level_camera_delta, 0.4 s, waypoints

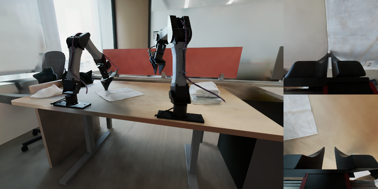R 117 98 958, -17 88 45, 90 -5 43, 37. L -306 253 1069, 25 94 21, 60 2 -80, 9. Camera 274, 0 27 96, 100 0 0

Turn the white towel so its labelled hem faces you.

R500500500500500500501 L442485409499448500491
